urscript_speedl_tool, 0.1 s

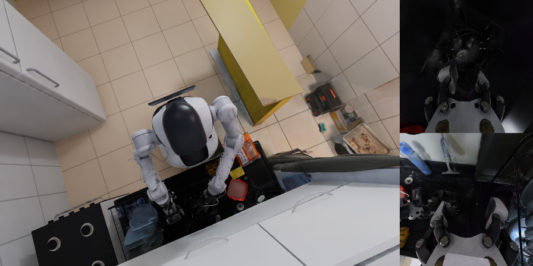R -143 1316 -282, 44 53 -73, -86 0 -52, 91. L 27 1522 -199, -37 79 -50, -80 0 60, 35. Camera 1631, 0 98 20, 100 0 0

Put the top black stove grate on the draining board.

speedl(in_tool([0.000, 0.000, 0.000, 0.00, 0.00, 0.00]), a=5) # right
rq_move(65) # right
speedl(in_tool([-0.049, 0.007, 0.060, 0.00, 0.00, 0.00]), a=5) # left
rq_move(179) # left
